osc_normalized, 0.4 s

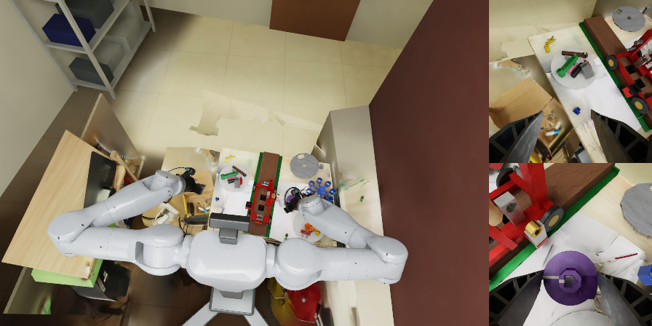R 358 -245 87, 47 22 -86, 57 -82 10, 52. L 343 182 198, 46 -37 -81, -48 -87 13, 51. Camera -155 -47 1355, 48 3 -88, 10 -99 2

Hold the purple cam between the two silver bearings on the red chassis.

[-0.005, 0.017, 0.054, 0.021, -0.106, 0.037, 0.75, -0.012, -0.145, 0.020, -0.041, -0.002, -0.084, -0.20]
